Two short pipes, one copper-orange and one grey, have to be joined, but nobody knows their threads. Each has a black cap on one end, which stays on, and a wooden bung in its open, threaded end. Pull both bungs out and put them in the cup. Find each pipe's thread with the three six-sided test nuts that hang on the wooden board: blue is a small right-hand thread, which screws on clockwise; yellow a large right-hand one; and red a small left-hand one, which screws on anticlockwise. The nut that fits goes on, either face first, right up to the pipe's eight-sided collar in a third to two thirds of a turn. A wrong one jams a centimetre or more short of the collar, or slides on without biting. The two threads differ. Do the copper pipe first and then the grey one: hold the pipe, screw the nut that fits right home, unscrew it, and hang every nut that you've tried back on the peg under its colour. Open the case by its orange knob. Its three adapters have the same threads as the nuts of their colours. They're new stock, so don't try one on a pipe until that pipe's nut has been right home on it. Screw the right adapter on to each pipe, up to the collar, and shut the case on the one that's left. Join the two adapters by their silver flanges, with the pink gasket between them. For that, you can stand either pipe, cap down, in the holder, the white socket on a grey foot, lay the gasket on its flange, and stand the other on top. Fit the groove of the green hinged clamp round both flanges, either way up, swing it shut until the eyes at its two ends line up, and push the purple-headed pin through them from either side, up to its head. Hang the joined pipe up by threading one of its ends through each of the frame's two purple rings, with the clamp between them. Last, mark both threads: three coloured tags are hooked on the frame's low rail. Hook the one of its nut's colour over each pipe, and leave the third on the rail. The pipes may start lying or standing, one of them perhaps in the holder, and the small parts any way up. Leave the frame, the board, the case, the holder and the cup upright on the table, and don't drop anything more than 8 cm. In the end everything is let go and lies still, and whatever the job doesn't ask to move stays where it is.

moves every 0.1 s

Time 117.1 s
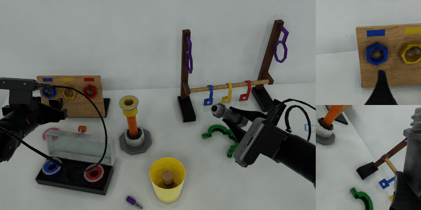C545 R536605349443515581552430549022 L426617374504542591600505493050

L473499506511497494500
L483499503507498496500
L492499501504499498500
L496499500503500499500
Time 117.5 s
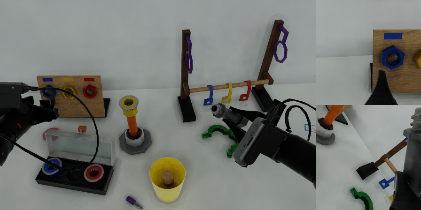C545 R536605349443515581552430549022 L421617375504536593600502495050

L497499499
L496499499
L496499499
L497500499
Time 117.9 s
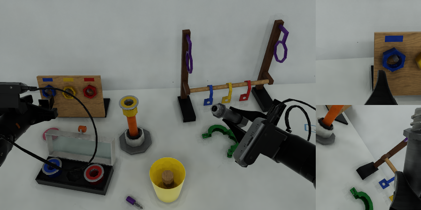C545 R536605349443515581552430549022 L421617375505534594600502495050

L499501499
L499502499
L500502499
hold
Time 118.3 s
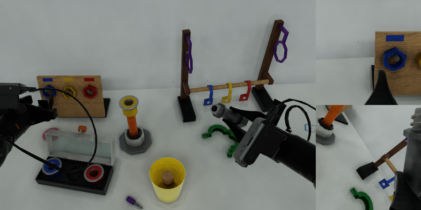C545 R536605349443515581552430549022 L420617375505534594600501495050

hold
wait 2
L501503511500500501500
L502507522500501503500
L503508530500501504500
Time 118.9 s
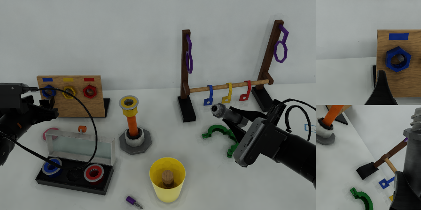C545 R536605349443515581552430549022 L420619377504534594600501495050

L503508534500501505500
L504506528500501505500
L503505521500501504500
L502501513
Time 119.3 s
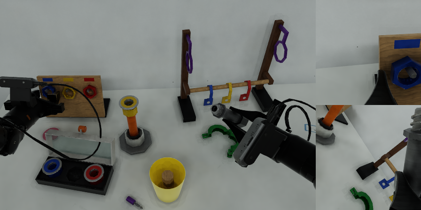C545 R536605349443515581552430549022 L420623386504535594600506493050

L502499507
L502498504
L502497504
L503497504
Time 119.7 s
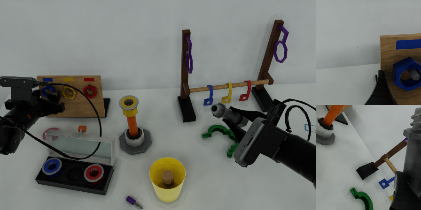C545 R536605349443515581552430549022 L420623387504535594600506493050

L502497504500500501492
L502498503500500501492
L501499501500500500495
hold
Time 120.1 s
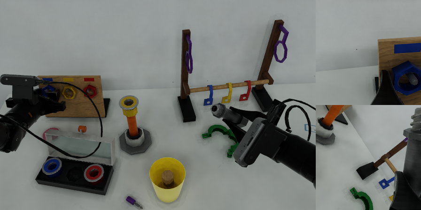C545 R536605349443515581552430549022 L421622387504535594600507493043

hold
hold
L500499500500500500460
L500500500500500500460
L500500501500500500467
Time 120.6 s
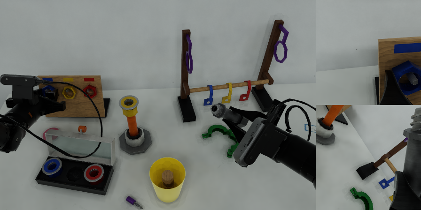C545 R536605349443515581552430549022 L421622387504535594600507493034

L500499501501500500467
L500499500501500500467
hold
L499496490
L498493480
L499490470500499499490
L500488465499499498490
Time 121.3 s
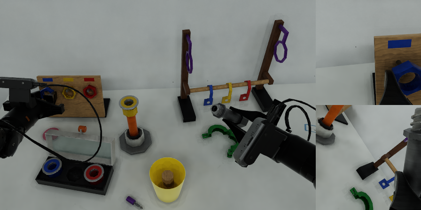C545 R536605349443515581552430549022 L421621383505535594600506493034

L525481477494495483490
L549474491491491468490
L567469497487487457490
L573469497486486453490
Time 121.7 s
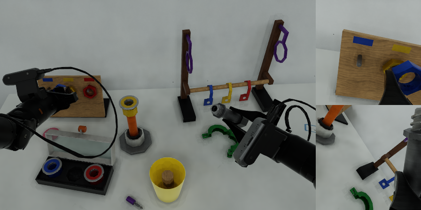C545 R536605349443515581552430549022 L437613379507543590596474504034

L571469491484485452490
L569470487483485452490
L569472480481485453490
L570472476480486455490
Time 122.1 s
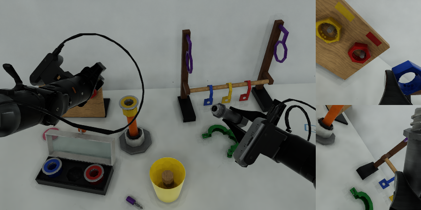C545 R536605349443515581552430549022 L462604375517553583568433529034

L569474470478487457490
L569475466477488458490
L567476462475489460490
L565477459473490462490
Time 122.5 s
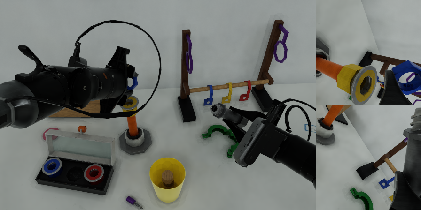C545 R536605349443515581552430549022 L485597365532562572527422556034

L563478454472491465490
L561478451471492468490
L555480451471493472490
L549482453472494476490
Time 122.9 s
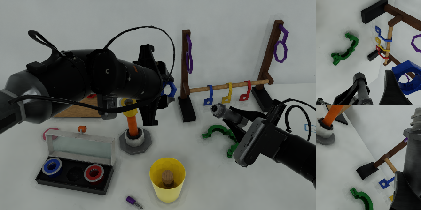C545 R536605349443515581552430549022 L506591351549568555495439579034

L539485459475495481490
L532486463478496485490
L525488469482497488490
L520490473485498490490
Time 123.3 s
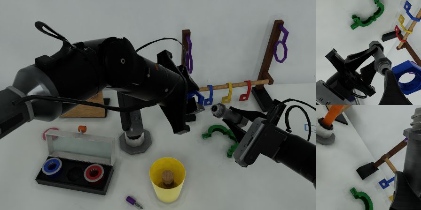C545 R536605349443515581552430549022 L518588340558570541482462591034

L512493482491499494490
L505494490495499497490
L500495495
L499495497
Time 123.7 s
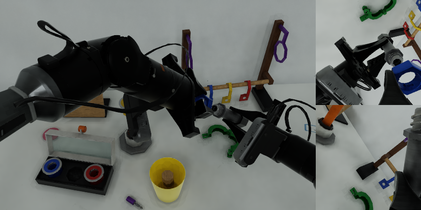C545 R536605349443515581552430549022 L520587337560570538480468593034

L498496498
L499496498
L499496498
L499496499
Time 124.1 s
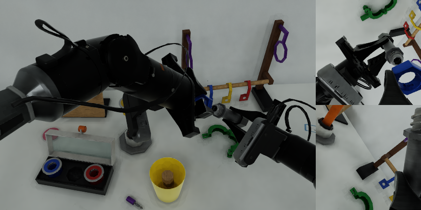C545 R536605349443515581552430549022 L520586336560570537479468593034

L499498499
hold
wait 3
L504507503
L509512506
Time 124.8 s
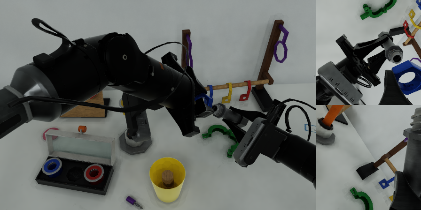C545 R536605349443515581552430549022 L520586336561570537480468593034

L513516509
L515518511
L513515511
L510511509
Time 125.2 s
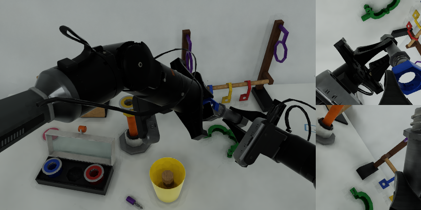C545 R536605349443515581552430549022 L524590338560571537480469593034

L506507507
L504505505
L503504504
L503503504
L503504504
